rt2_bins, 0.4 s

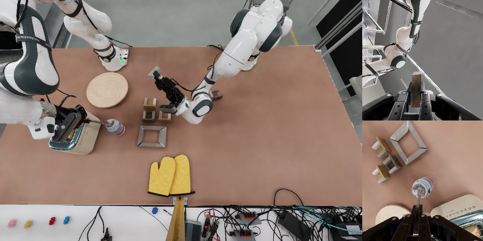R 588 -433 293, -21 15 -97, 79 -55 -26, 8. L 410 -94 407, -34 -58 74, 38 64 67, 17. Camera 828 28 931, -35 -1 -94, 0 100 -1

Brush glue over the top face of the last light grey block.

0 113 140 187 131 114 125 255 128 128 128 128 128 128 255
